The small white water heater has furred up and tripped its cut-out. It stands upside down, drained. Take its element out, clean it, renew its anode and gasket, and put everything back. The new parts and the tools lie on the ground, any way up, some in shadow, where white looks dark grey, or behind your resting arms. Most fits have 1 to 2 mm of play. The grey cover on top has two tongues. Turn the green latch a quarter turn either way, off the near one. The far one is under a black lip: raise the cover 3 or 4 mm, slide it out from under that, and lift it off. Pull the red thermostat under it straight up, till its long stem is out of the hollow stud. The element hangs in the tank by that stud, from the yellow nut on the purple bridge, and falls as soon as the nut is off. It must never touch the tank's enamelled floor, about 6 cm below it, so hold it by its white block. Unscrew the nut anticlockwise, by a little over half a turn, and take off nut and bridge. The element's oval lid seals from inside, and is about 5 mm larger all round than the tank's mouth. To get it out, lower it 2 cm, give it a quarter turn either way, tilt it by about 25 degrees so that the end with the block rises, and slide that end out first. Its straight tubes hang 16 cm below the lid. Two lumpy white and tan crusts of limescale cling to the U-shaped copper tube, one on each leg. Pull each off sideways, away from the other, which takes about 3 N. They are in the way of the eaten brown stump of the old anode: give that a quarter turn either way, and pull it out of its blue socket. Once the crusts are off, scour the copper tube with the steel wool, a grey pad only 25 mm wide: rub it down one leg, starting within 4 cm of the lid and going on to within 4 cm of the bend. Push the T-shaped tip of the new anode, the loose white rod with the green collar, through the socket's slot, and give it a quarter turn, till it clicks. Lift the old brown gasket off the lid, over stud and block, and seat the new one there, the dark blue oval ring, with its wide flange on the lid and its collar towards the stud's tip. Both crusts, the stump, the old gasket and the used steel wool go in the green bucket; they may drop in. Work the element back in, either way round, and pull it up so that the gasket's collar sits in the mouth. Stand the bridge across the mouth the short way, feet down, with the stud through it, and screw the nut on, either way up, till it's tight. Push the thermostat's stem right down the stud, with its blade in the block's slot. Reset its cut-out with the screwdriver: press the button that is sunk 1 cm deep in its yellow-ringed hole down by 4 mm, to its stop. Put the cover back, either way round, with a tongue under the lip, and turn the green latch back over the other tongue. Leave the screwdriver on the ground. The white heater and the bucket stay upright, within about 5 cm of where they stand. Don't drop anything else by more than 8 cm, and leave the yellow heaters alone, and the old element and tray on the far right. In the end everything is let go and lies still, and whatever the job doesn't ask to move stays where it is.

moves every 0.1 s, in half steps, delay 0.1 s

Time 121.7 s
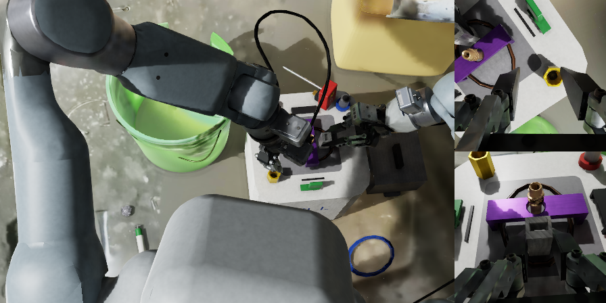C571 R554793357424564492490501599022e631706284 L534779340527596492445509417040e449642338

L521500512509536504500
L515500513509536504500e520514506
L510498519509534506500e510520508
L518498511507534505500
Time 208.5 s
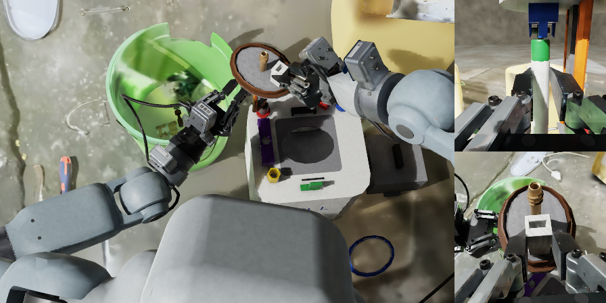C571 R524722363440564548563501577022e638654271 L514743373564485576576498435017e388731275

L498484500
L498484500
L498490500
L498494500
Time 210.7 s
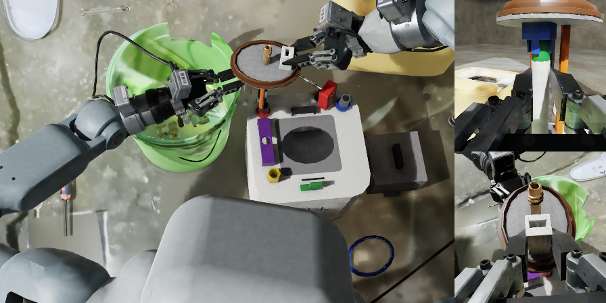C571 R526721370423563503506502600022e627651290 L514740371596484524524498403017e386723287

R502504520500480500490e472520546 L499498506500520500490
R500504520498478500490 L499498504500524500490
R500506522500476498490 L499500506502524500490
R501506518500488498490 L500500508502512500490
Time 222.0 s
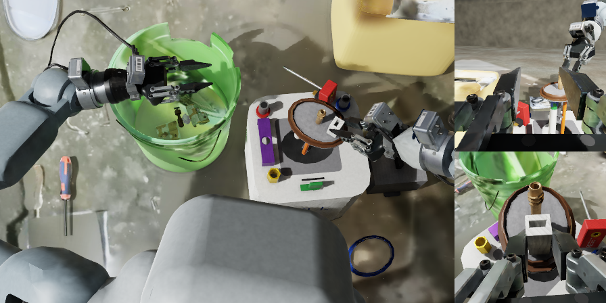C571 R554761352434561544556501583022e646674251 L496739370598484507507499400038e384720288

R500572500
R502564500
R504558499
R502552502
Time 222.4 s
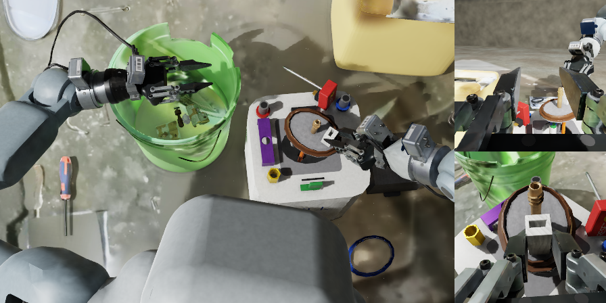C571 R554773352434561544556501583022e645677256 L496739370598484507507499400038e384720288

R502548500e497522519
R502538500e498522513
R503522504
R501518504
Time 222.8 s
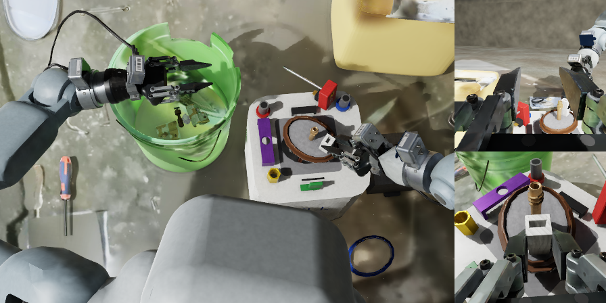C571 R554781352434562544556501583022e645680260 L496739370598484507507499400038e384720288

R501516506
R501516504
R502516502
R502516502
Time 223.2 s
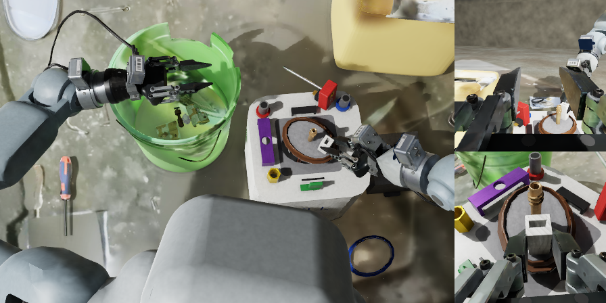C571 R554784352434561544556501583022e644681262 L496739370598484507507499400038e384720288

R502516502
R502512502
R500506502
hold
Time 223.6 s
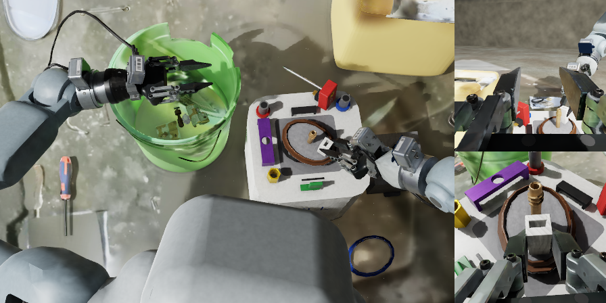C571 R554787352434561544556501583022e644682263 L496739370598484507507499400038e384720288

hold
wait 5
R500506500
R502512500
R502518500
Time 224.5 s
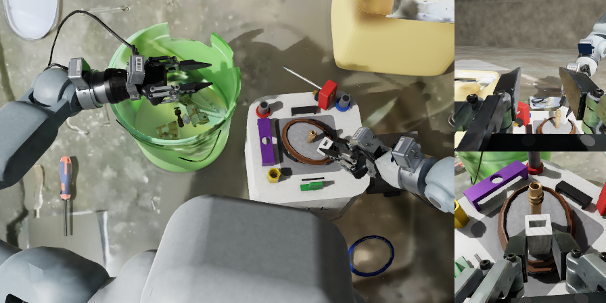C571 R554788352434561544556501583022e644682264 L496739370598484507507499400038e384720288

R502518500500500498490
R500512498500500498521
R500504498500500498521
R500502498500500500518
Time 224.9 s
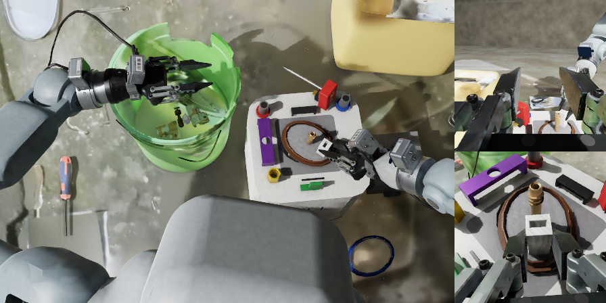C571 R554790353435562544556500583035e643683265 L496739370598484507507499400038e384720288

R500502498498500500506
hold
hold
hold
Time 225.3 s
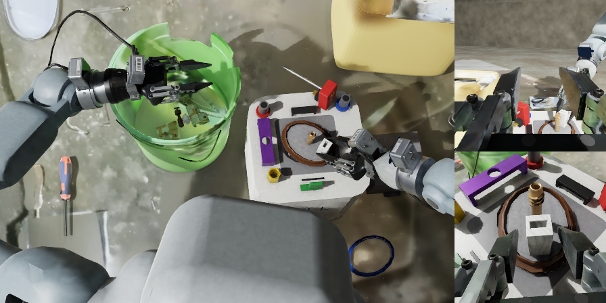C571 R554790353435562544556501583041e644682263 L496739370598484507507499400038e384720288

R518478486500498498500
R534452475497498496500
R539444478
R529448482500500498500
R514470487
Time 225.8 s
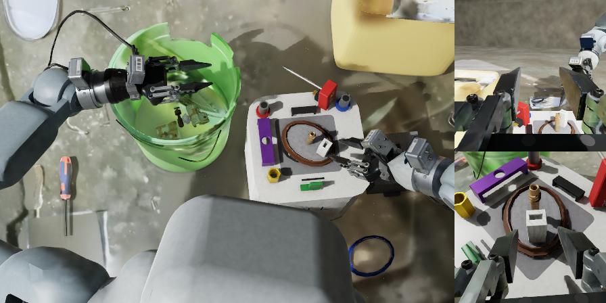C571 R561781348436564542556501583041e646679256 L496739370598484507507499400038e384720288

R504486497
R498496498
hold
hold
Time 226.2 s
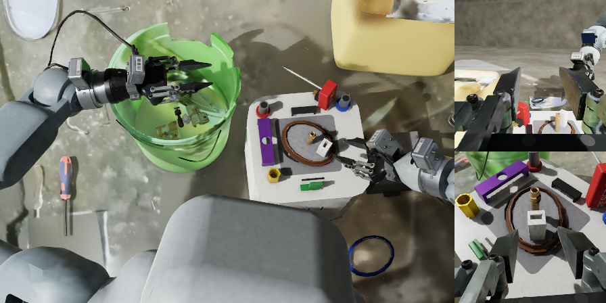C571 R561780348436564542556501583041e646678252 L496739370598484507507499400038e385720289

R524512485501490494500 L518516499504508511500
R547524471502482489500 L536532495506514521500
R549524481500490492500 L532522498505510517500
R551526478498490490500 L528520497503510516500
R551528470500482488500 L530526496504512520500
